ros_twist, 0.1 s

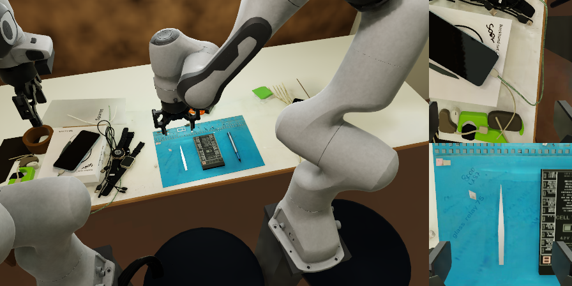R 329 -28 133, 3 -1 -100, -1 -100 1, 75. L 319 312 304, -5 2 -100, -100 1 5, 85. Camera -337 37 849, 62 -17 -76, -26 -96 0

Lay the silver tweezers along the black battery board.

right_twist: {linear: {x: 0.004, y: 0.002, z: -0.003}, angular: {x: 0.04, y: -0.02, z: 0.00}}
right_gripper: {position: 0.085}
left_twist: {linear: {x: 0.000, y: 0.000, z: 0.000}, angular: {x: 0.00, y: 0.00, z: 0.00}}
left_gripper: {position: 0.085}
